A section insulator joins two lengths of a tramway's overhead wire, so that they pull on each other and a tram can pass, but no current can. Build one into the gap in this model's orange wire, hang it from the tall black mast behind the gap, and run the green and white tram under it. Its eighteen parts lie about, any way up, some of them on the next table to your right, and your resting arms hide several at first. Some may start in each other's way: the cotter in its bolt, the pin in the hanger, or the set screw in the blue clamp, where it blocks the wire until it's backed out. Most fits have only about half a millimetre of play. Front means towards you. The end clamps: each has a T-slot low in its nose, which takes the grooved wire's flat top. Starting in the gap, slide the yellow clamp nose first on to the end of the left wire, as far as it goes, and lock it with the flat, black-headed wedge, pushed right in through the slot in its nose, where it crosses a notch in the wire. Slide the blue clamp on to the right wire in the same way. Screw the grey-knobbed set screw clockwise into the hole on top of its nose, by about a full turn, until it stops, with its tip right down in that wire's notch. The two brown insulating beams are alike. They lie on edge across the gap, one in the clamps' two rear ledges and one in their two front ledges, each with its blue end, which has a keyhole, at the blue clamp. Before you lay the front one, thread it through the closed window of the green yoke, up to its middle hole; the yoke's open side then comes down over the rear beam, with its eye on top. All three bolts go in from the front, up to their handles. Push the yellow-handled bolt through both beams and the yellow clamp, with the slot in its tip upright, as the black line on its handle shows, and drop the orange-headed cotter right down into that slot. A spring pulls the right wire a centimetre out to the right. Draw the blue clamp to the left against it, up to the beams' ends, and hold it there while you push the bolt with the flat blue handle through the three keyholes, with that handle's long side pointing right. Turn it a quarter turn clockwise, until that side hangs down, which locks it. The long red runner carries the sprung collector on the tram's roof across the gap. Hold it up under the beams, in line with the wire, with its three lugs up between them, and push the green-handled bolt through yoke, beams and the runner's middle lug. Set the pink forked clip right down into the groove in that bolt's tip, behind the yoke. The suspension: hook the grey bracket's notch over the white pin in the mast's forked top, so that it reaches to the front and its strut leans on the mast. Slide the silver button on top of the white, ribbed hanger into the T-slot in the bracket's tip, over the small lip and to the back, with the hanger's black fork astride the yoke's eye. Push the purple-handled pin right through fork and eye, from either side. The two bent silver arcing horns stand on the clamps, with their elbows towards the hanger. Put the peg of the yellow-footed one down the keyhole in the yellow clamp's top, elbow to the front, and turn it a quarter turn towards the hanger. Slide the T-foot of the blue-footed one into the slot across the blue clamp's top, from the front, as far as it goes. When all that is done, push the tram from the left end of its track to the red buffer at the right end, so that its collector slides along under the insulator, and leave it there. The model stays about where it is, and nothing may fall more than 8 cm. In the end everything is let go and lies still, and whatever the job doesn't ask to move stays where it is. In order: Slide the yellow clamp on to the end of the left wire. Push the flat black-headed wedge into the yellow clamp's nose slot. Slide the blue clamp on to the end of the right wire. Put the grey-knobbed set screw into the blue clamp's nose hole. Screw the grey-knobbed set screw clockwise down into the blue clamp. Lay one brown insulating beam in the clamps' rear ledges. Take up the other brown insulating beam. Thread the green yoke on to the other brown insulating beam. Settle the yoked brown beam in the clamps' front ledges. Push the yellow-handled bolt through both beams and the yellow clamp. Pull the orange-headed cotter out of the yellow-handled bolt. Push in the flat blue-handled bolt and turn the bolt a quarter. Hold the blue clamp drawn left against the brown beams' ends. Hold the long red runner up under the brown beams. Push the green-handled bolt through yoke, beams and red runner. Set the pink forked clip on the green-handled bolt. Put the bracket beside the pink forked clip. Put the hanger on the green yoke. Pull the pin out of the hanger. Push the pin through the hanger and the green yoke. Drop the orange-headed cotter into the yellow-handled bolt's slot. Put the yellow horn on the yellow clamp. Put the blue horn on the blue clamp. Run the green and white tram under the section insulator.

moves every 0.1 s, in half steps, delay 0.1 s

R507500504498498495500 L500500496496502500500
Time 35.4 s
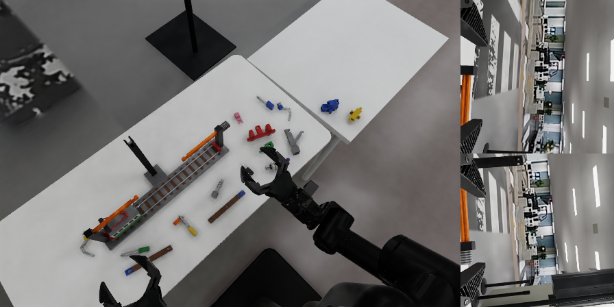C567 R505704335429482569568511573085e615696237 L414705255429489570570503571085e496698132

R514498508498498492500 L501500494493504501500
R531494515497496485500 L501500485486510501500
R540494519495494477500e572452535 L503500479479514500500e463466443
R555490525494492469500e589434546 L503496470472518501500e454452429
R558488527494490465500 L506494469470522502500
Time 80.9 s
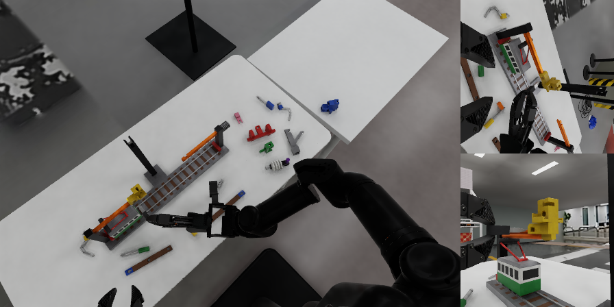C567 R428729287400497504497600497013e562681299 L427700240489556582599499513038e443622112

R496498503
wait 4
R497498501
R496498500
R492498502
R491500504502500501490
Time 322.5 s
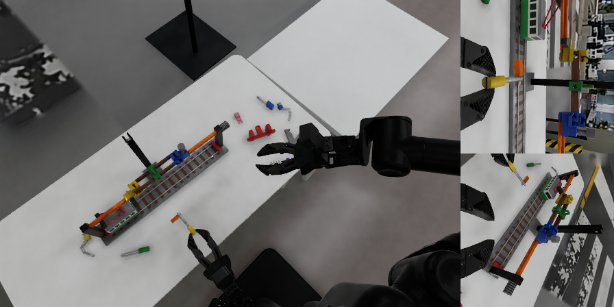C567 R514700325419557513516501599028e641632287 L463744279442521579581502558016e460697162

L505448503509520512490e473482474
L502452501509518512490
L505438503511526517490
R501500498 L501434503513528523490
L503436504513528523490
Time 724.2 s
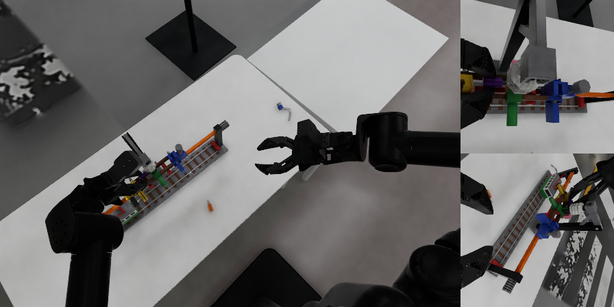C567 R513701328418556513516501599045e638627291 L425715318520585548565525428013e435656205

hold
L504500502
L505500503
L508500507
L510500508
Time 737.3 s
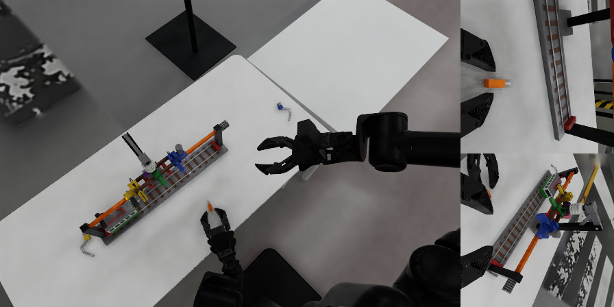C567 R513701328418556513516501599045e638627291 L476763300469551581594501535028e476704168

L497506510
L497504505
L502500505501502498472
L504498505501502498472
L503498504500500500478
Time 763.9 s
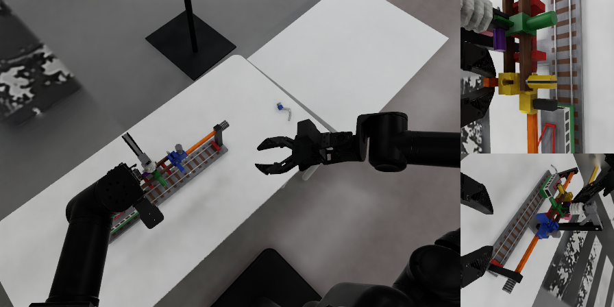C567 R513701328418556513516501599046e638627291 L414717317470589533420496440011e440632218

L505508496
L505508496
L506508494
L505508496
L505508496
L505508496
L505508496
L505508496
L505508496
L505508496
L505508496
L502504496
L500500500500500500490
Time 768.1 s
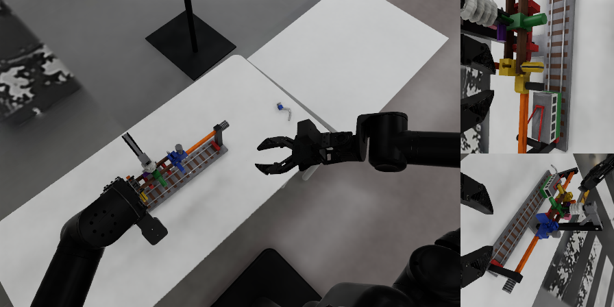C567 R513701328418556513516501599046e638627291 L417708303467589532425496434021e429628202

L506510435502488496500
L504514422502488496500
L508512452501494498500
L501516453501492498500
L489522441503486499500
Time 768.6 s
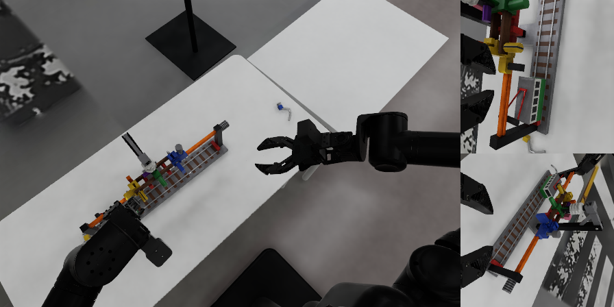C567 R513701328418556513516501599046e638627291 L417709290466589531431499428021e423630189

L481530426501484498500
L497524451499492497500
L487528457501490498500
L475534450503486499500
L468544437501482498500
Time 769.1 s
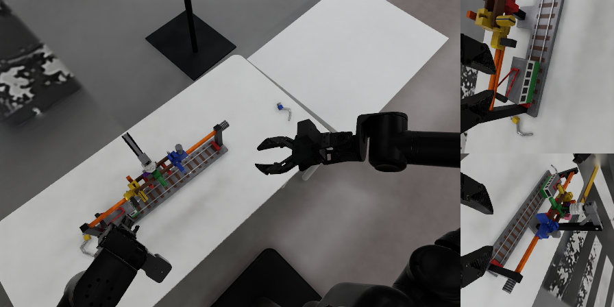C567 R513701328418556513516501599046e638627291 L413714277463588529440501420021e420633178

L485532457499490497500
L480534466501490498500
L466542466503488499500
L457554454501484498500
L473538467499490497500
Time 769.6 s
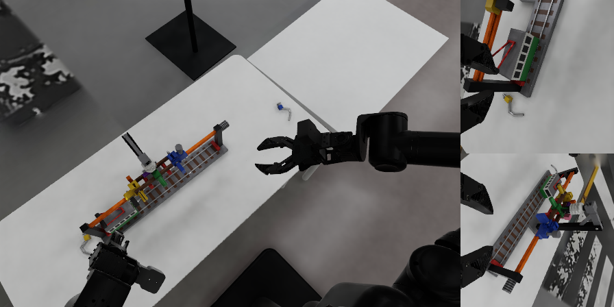C567 R513701328418556513516501599046e638627291 L405722268460588527450503414021e420637170

L469538474501490498500
L458546477503488499500
L447558468501484498500
L465540476499490497500
L463538484500490500500
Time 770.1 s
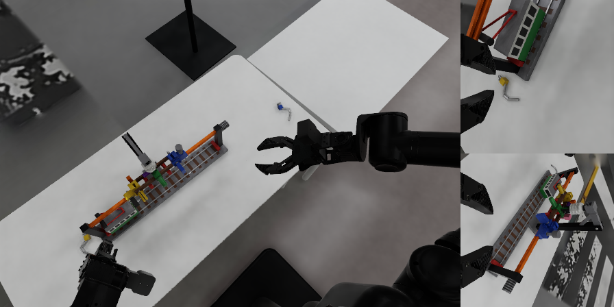C567 R513701328418556513516501599046e638627291 L395731262458588524459505409021e420641167

L455548491501490498500
L448558487501488498500
L464542487500492500500
L467542493498492499500
L463548500501492498500
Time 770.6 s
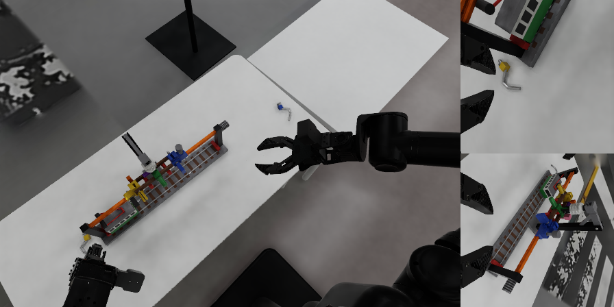C567 R513701328418556513516501599046e638627291 L384740260457588522467507406021e421645170

L460550498500492500500
L470542493
L481534497
L483532498499498497500
L486530497
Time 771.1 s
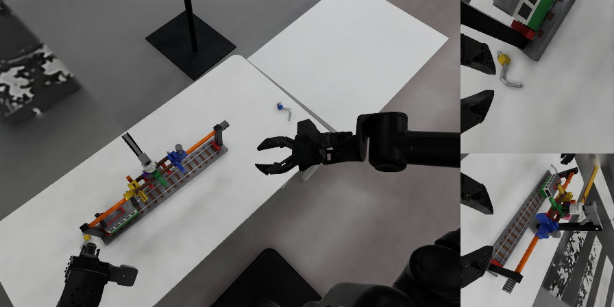C567 R513701328418556513516501599046e638627291 L376749261456587521471508405021e422649175

L488524498500498500500
L492522498
L495520497
L496520495
L497520496
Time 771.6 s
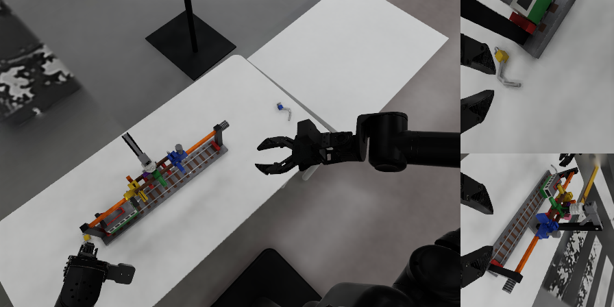C567 R513701328418556513516501599046e638627291 L373753262456587521472509404021e423651178

L499522497
L502516496
L503512495
L505508496
L504508497
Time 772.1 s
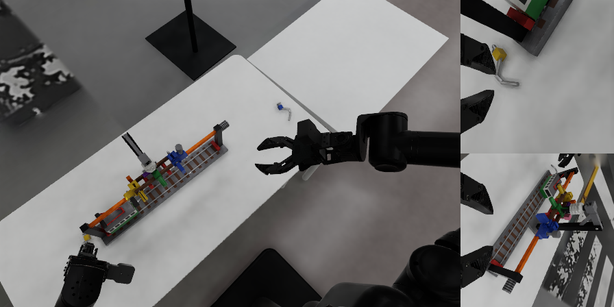C567 R513701328418556513516501599046e638627291 L372755262456587520472508404021e424652179

L504508497
L505508496
L504506497
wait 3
L498506499500498500500
L497512501
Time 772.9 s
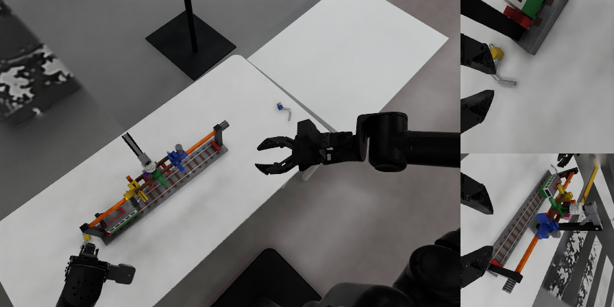C567 R513701328418556513516501599046e638627291 L373756262456588520472508404021e424652180

L494520503
L489526503
L488526500
L491526500501498498500
L490522501
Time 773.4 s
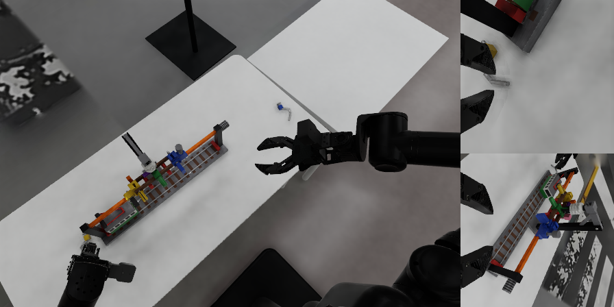C567 R513701328418556513516501599046e638627291 L371761263456588520473509404021e426655183

L490520501
L492514502
L496514500
L496510500
L498510499
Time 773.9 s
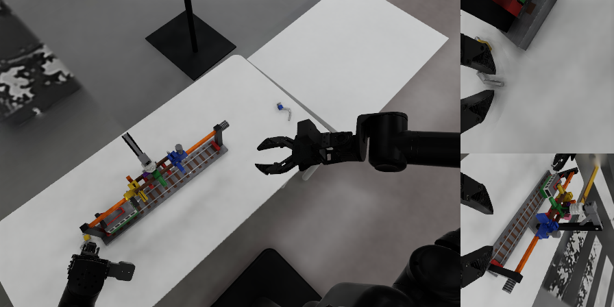C567 R513701328418556513516501599046e638627291 L369765264456588521474509404021e427658186

L502508496498500499479
L506508494498500499479
L507510495498500499484
L509510496498502499494
L509510496498502499494
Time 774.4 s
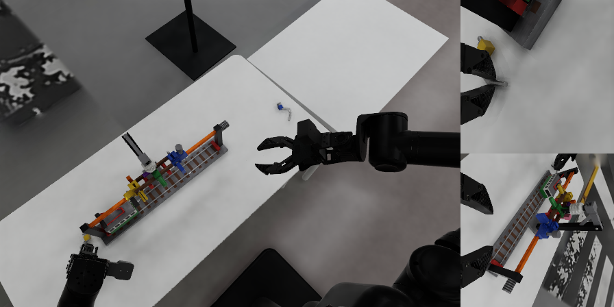C567 R513701328418556513516501599046e638627291 L368765264455587521474509404007e428658187

L509510496498502499494
L509506496
L509502496
L509496496
L506490497
L502476496
L499464497
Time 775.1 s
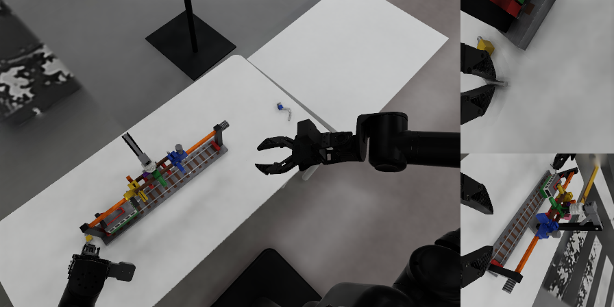C567 R513701328418556513516501599046e638627291 L370764263457588520473509404007e427657186

L499456502
L500452504
L500458504
L497466505
L498480504
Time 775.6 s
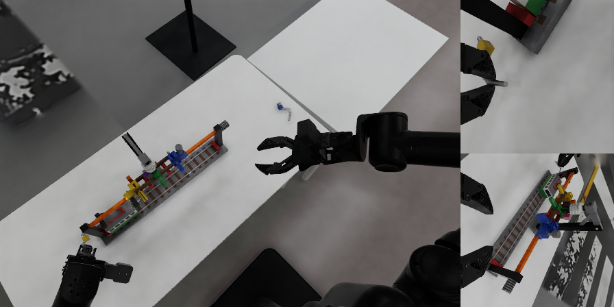C567 R513701328418556513516501599046e638627291 L371757262457588520473508404007e424653181

L495488504
L495492502
L495492502
L495492502
L495492502
L496494503
hold
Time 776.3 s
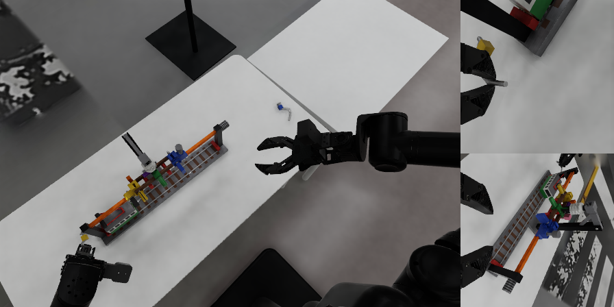C567 R513701328418556513516501599046e638627291 L371754263456588520473509404007e424652180

hold
hold
L509500491500496500494
L518498480
L540502465501494498494
L554504452501490498494
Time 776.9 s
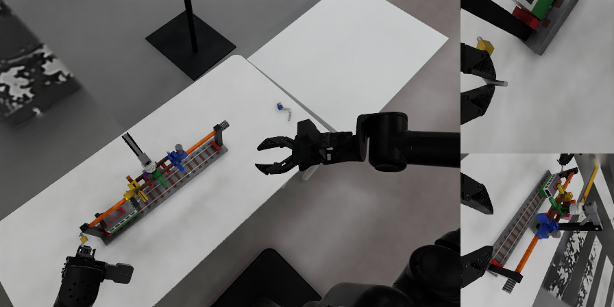C567 R513701328418556513516501599046e638627291 L372753260455587519476509403007e423651177

L546508466499494497494
L548506467499494497494
L549500456500490500494
L562506445500490500494
L545508468
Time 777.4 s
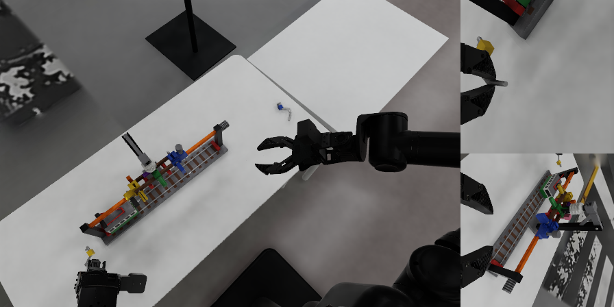C567 R513701328418556513516501599046e638627291 L382752249453587515485509402007e422651167

L546510466499496497494
L546506457498490499494
L554510452499490497494
L539510471
L528514474498498499494
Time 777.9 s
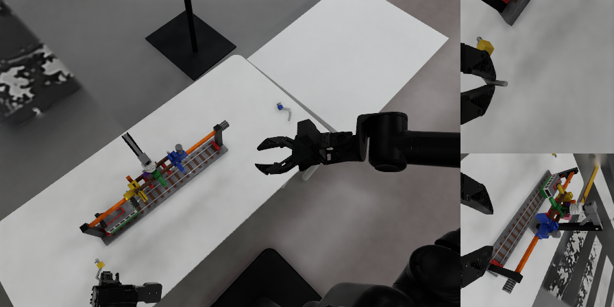C567 R513701328418556513516501599046e638627291 L393752241453587513492510401007e423652159

L525516475500496500494
L529522472
L523518479498496499494
L515518485
L511520492
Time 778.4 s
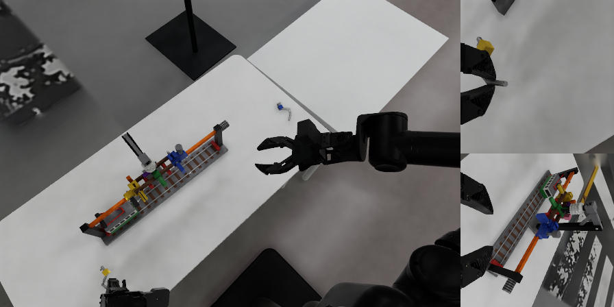C567 R513701328418556513516501599046e638627291 L397755236452587511495510401007e424654157

L510522494
L507520495
L507520495
L505520496
L504514497
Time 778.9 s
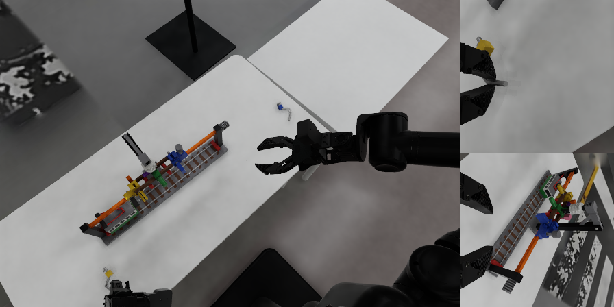C567 R513701328418556513516501599046e638627291 L398758235452587511496510401007e424655158

L504510497
L504506500
L505506498
L504506497
L504506497
L503504499
hold
